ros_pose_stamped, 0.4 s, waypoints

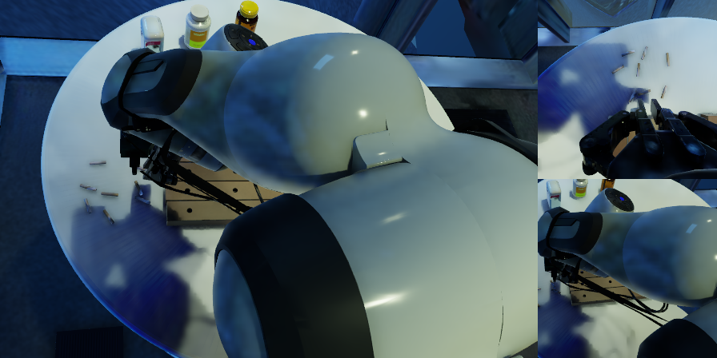R 540 206 88, -1 33 -95, 100 5 1, 17. Camera 105 192 850, 48 -22 -85, -6 -98 21
pose: {position: {x: 0.5398, y: 0.2064, z: 0.0880}, orientation: {x: -0.678, y: -0.716, z: -0.117, w: 0.117}}
gripper: {position: 0.0173}

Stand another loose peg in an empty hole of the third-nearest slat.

pose: {position: {x: 0.5202, y: 0.1927, z: 0.0903}, orientation: {x: -0.742, y: -0.607, z: -0.221, w: 0.179}}
gripper: {position: 0.0174}
